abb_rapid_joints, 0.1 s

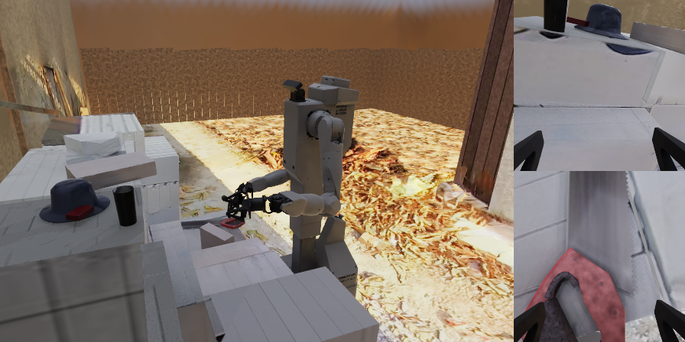R joints 17 -5 -3 95 -23 -46 -19, 440 -305 95, 48 -14 -86, -28 -96 -1, 89. L joints 11 25 24 -91 28 28 33, 689 524 571, 97 -23 -1, -22 -96 19, 89. Torso joints -240. Base. Camera 1048 1747 1193, -35 -87 -34, -93 37 0
T_ROB_R: MoveAbsJ [17.2,-4.9,-3.3,95.2,-22.7,-45.9,-19.0], vmax, fine, tool0;
T_ROB_R: g_MoveTo 89.3;
T_ROB_L: MoveAbsJ [11.5,24.8,24.4,-90.6,27.9,27.7,32.7], vmax, fine, tool0;
T_ROB_L: g_MoveTo 89.0;
Set_torso [-240.0];
Set_base [0.0,0.0,0.0];

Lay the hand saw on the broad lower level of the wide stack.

Set_base [9.3,-3.5,-0.1];
